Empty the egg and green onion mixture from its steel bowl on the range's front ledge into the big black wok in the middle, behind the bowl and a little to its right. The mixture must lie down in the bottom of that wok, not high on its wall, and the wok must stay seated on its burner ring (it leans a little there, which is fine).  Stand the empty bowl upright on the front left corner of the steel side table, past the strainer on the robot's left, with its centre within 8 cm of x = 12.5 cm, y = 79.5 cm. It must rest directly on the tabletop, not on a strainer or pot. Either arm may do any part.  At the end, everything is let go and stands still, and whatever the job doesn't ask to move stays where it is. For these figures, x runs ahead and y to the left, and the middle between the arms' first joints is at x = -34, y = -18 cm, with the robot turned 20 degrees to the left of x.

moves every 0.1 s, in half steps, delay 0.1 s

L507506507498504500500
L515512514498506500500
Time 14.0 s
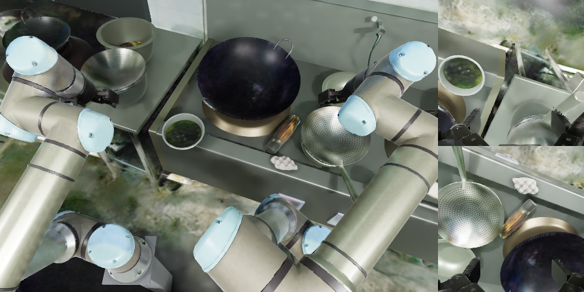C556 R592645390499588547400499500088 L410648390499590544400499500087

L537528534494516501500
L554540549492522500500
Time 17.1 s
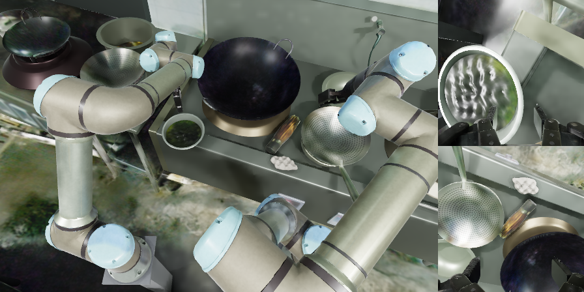C556 R592645390499588547400499500088 L459721452510595472486530594047

L504566489500500500492
L504550489500500500490
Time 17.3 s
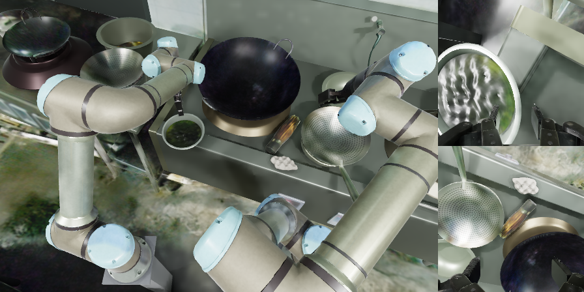C556 R592645390499588547400499500088 L460727451510595472486530594040

L502534491
L501516496500500500464
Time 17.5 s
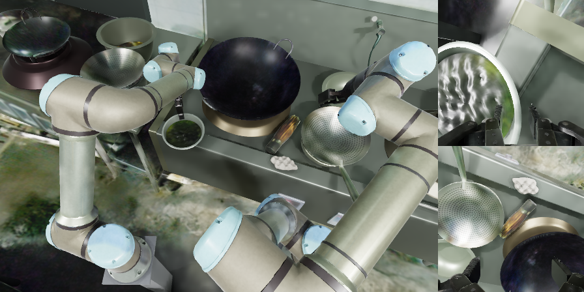C556 R592645390499588547400499500088 L460731450510595472486530594035

L502508498500500500466
L502502500500500500467
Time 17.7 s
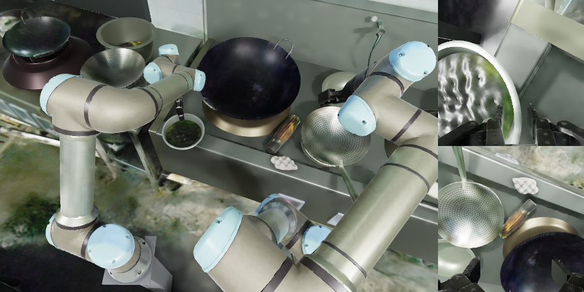C556 R592645390499588547400499500088 L460732450510595472486529594026

L502500500500500500482
L502500500500500500489
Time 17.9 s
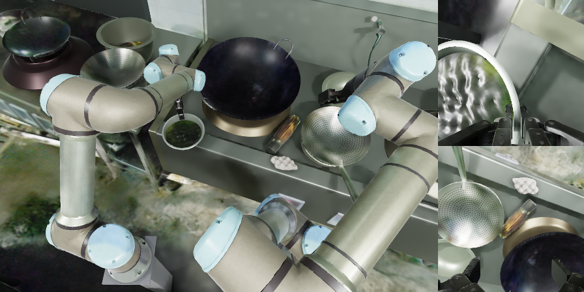C556 R592645390499588547400499500088 L460733450510595472486530594011

L500500500500500500489
L500500500500500500489
hold
L500490498
L497480494502500500490
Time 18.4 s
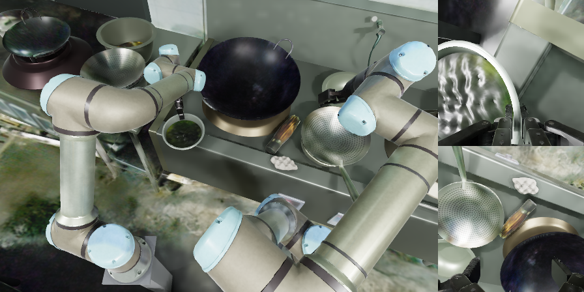C556 R592645390499588547400499500088 L460733450510595472486530594011

L494452489504500501490
L491430485507500503490
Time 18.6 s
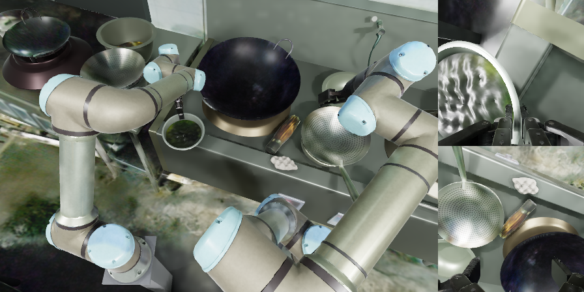C556 R592645390499588547400499500088 L460731449510595472486529595011

L491398483509500504490
L493380483511500504490
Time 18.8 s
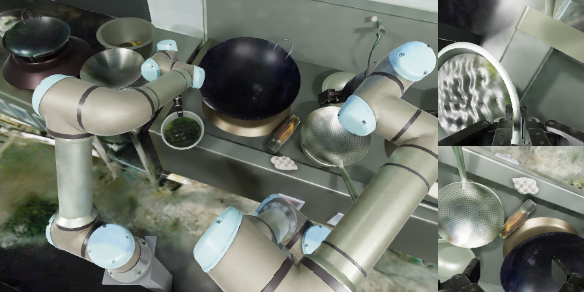C556 R592645390499588547400499500088 L459724448509596474485527595011

L503364495513502506490
L514360510513502506490
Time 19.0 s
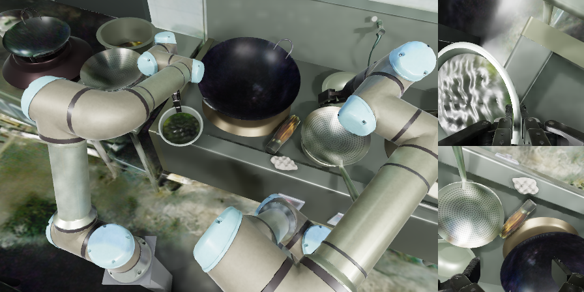C556 R592645390499588547400499500088 L458713447507597477485524596011

L531366535513502506490
L542374549513500504490
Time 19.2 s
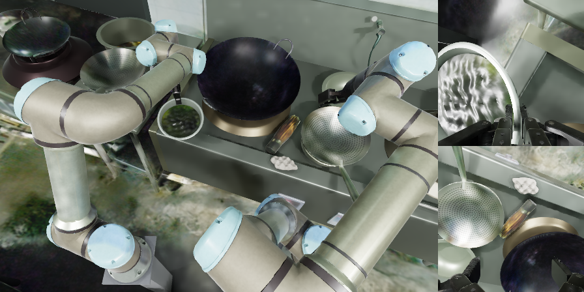C556 R592645390499588547400499500088 L460701448505598481485519597011

L558388569513502504490
L563402576513502504490
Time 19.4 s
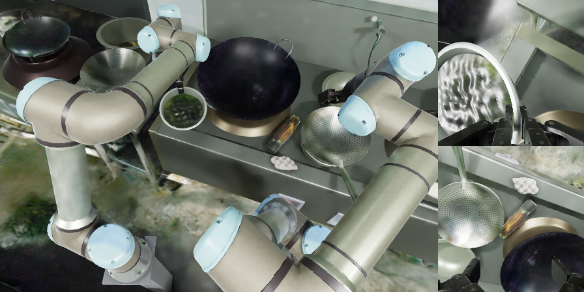C556 R592645390499588547400499500088 L464689453504599485485515598011

L571416586515502505490
L576424590517502505490
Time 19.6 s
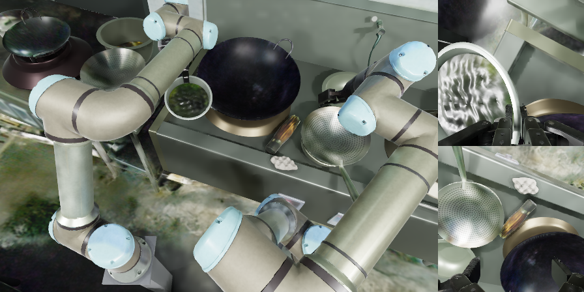C556 R592645390499588547400499500088 L470680460503599489486511598011

L583438594519502505490
L585446596521502502490
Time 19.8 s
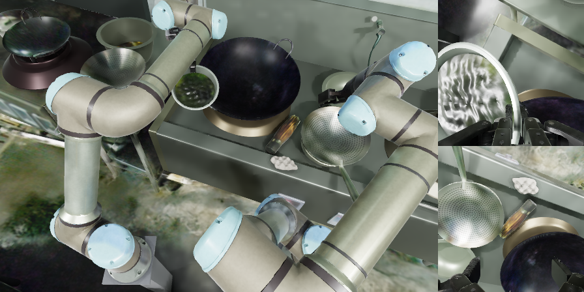C556 R592645390499588547400499500088 L478674469501600495487505599011

L591462597525504503490
L595472596529504505490
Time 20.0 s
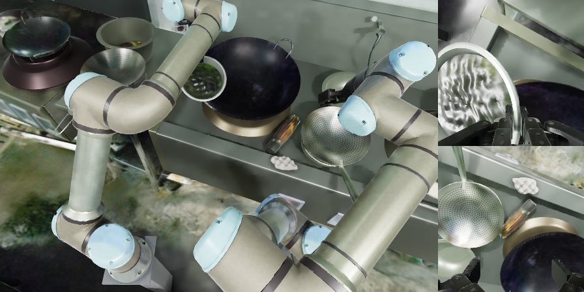C556 R592645390499588547400499500088 L483670475500600500487500599011

L598492587534506506490
L595502584537504503490
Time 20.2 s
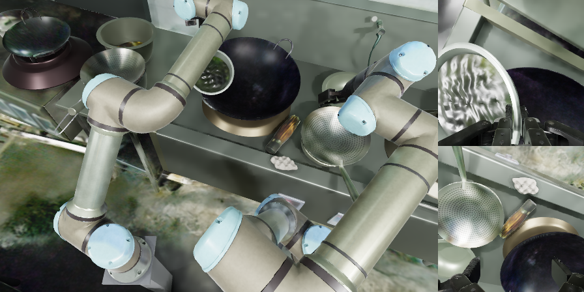C556 R592645390499588547400499500088 L494667486499599511489489599011

L581512564533504502490
L567514553529504503490
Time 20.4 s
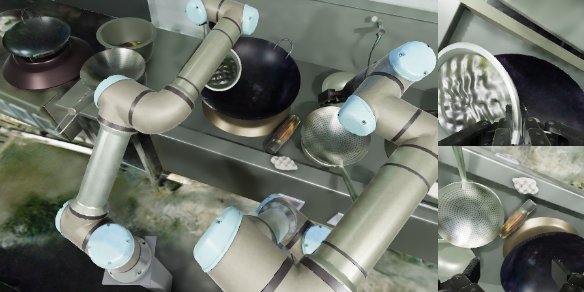C556 R592645390499588547400499500088 L501667492498598520491480597011

L542512531519504503490
L528508521513502502490
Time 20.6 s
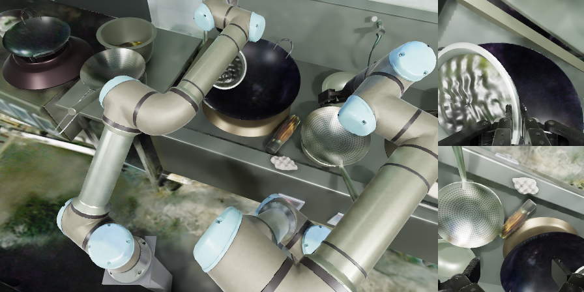C556 R592645390499588547400499500088 L509669498498595531492469595011

L512504508
L505502505
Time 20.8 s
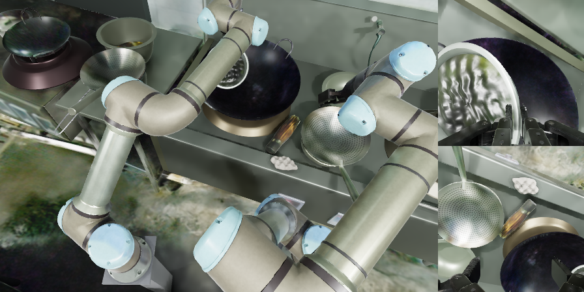C556 R592645390499588547400499500088 L511670499498594534493466594011

hold
hold
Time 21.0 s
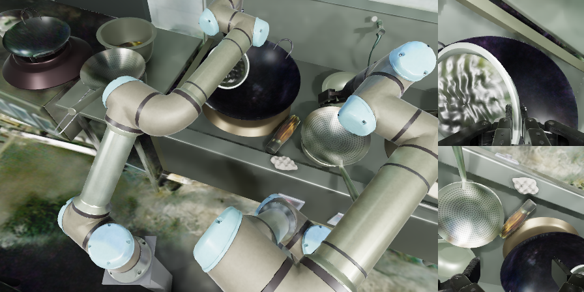C556 R592645390499588547400499500088 L511670499497594534493466594011

hold
hold
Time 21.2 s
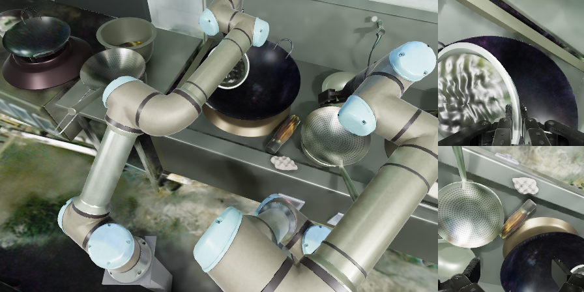C556 R592645390499588547400499500088 L511670499497594534493466594011

hold
L503504506
L508510513502500500490
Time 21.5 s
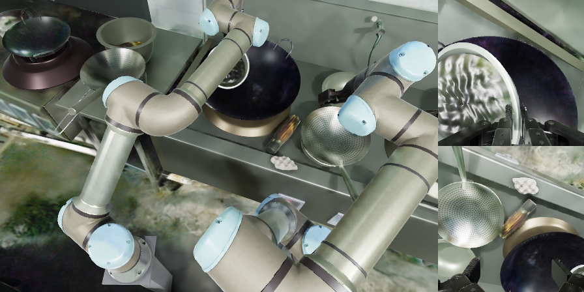C556 R592645390499588547400499500088 L511670500497594534493465594011

L522528528504500501490
L532542541506500501490
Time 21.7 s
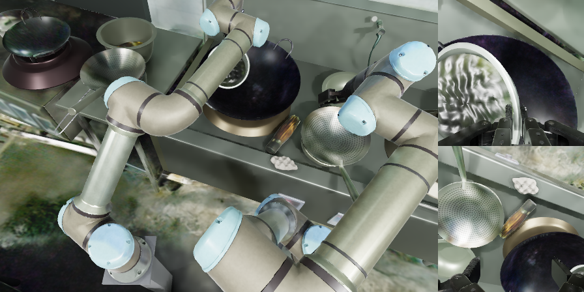C556 R592645390499588547400499500088 L512671501497594535492465593011

L547558556511500502490
L552564561513500502490
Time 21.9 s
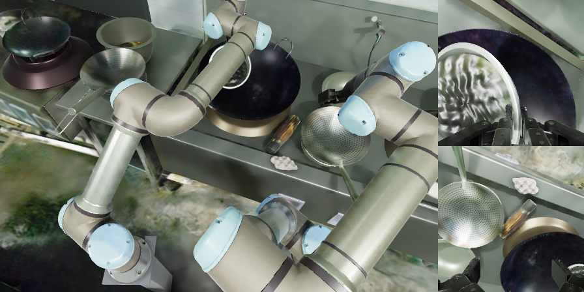C556 R592645390499588547400499500088 L515675505497593537493463592011

L558564562519502503490
L560560560525502501490
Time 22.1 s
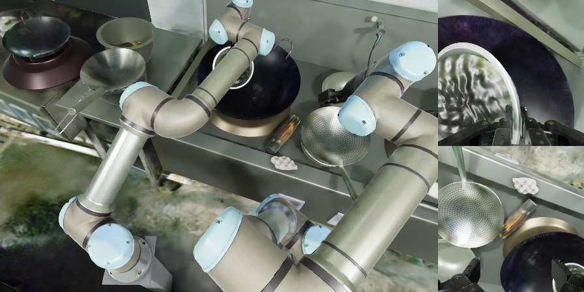C556 R592645390499588547400499500088 L520681511496591541493458591011

L558552546531506502490
L556544536535506502490
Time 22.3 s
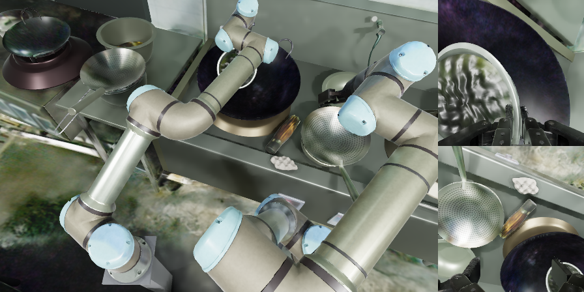C556 R592645390499588547400499500088 L525686516496587549494451587011

L546530520537508503490
L543512514541508500490
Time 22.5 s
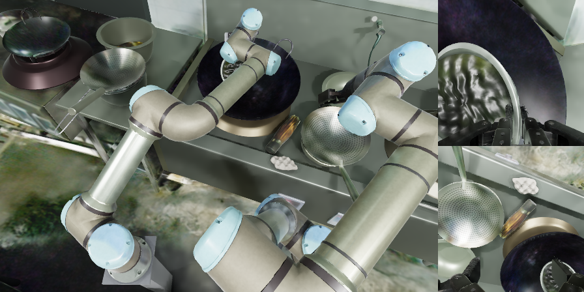C556 R592645390499588547400499500088 L530691519497581558496442581011

L535506504541508500490
L535502500541508500490
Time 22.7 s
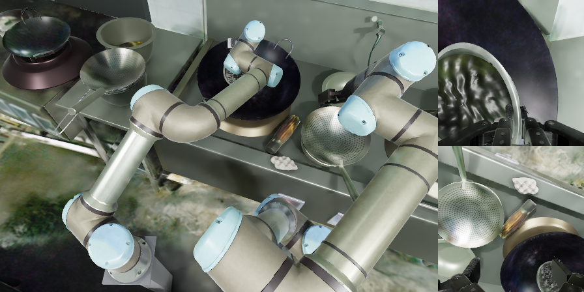C556 R592645390499588547400499500088 L534692521498573568499432573011

L530494496541508500490
L528488497541508500490
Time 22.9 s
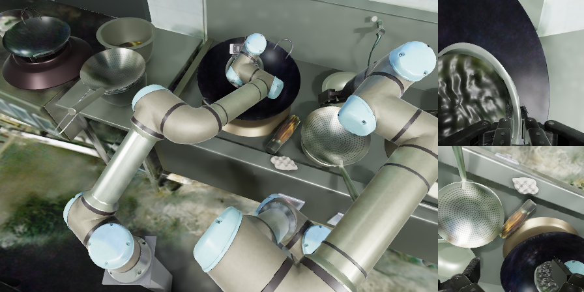C556 R592645390499588547400499500088 L537693521500563577500423563011

L521468504540506499490
L518458511538506499490
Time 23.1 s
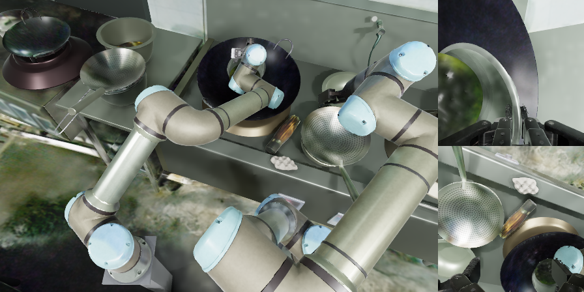C556 R592645390499588547400499500088 L539691520502553585502415553011

L512444518532502498490
L508438523526500499490
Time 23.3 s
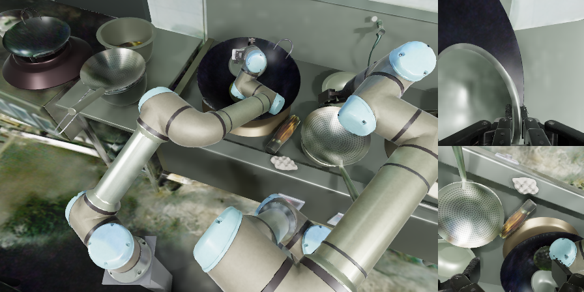C556 R592645390499588547400499500088 L540686522504542591502409542011

L504450520516498499490
L505468513510500500490
